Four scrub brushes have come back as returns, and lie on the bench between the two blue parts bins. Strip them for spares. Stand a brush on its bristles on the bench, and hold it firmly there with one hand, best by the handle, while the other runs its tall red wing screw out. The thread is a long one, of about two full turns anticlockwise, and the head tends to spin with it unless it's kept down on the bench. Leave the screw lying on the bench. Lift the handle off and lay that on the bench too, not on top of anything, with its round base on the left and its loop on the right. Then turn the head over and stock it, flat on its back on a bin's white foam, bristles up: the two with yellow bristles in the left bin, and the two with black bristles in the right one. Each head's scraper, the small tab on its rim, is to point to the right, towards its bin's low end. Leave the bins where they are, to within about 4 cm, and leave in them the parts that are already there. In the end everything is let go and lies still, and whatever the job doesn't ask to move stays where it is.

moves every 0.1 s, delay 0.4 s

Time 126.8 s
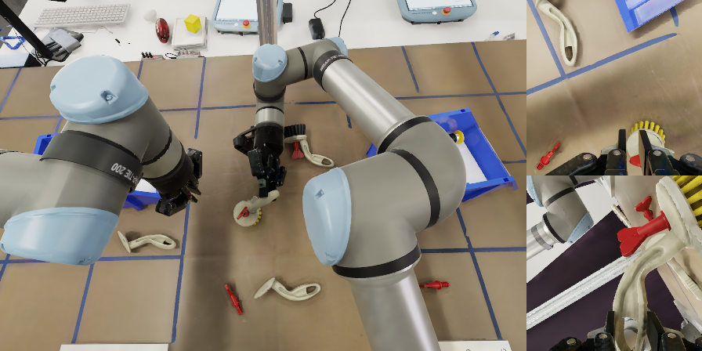C565 R497639299496503400552586500030 L461625296500600500545500589014

L542519484500570500500
L529531489500548500500
L517534494500528500500
L509534495499514500500
L504525497499507501500
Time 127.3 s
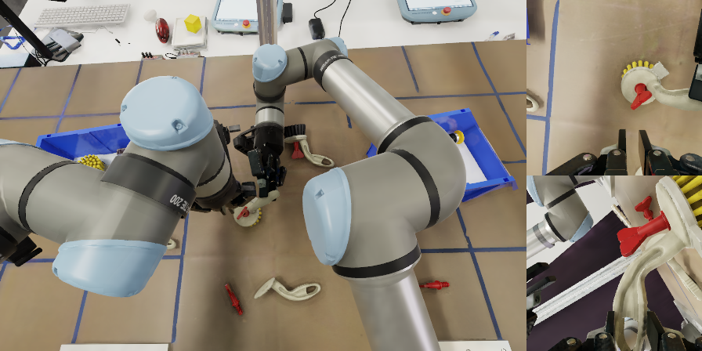C565 R497639299496503400552586500030 L478627289500600500600500506014

L502517498499503501500
L501510498
L500506499
L499504499
L499503499
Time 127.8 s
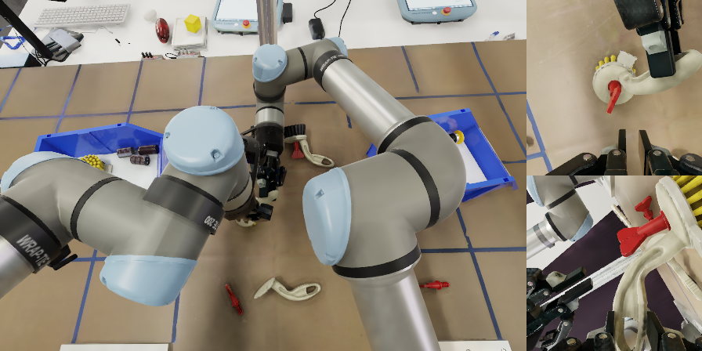C565 R497639299496503400552586500030 L484635287500600500597500474014

L499502499
hold
hold
hold
hold
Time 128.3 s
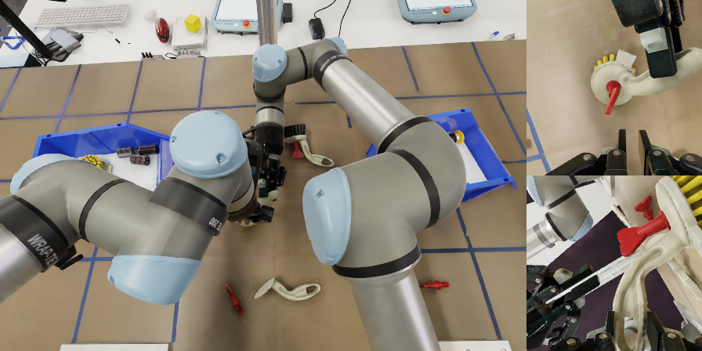C565 R497639299496503400552586500030 L484636287500600500596500474014

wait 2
L500500500501496499500
L500500501501492499500
L499500502503474498500
L498499503504458498500
L497499504505438496500
L496499504506424495500
L495499505506415493500
L494499505506410492500
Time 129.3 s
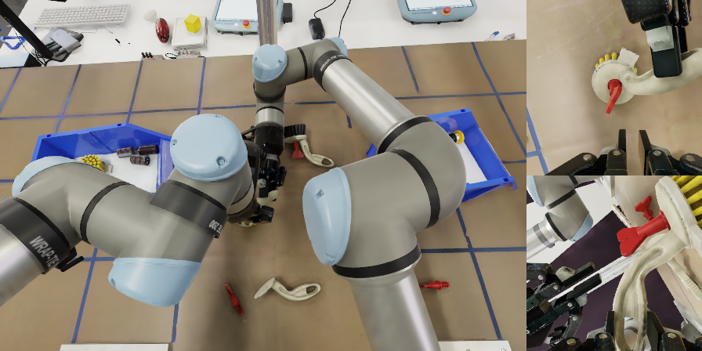C565 R497639299496503400552586500030 L484637287500600501599500485014

L494499506506407490500
L494499506505405488500
L494499506505403486500
L494499506505401484500
L494499506504399482500
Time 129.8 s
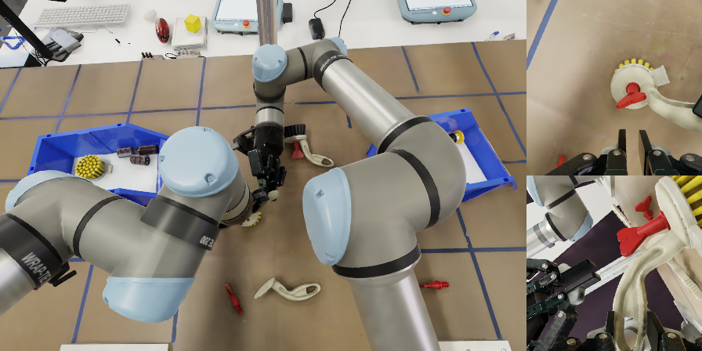C565 R497639299496503400552586500030 L483637288502600507584494554014

L494499506504397480500
L494499506503400479500
L494499506503403478500
L495498505502419481500
L496498504502436484500
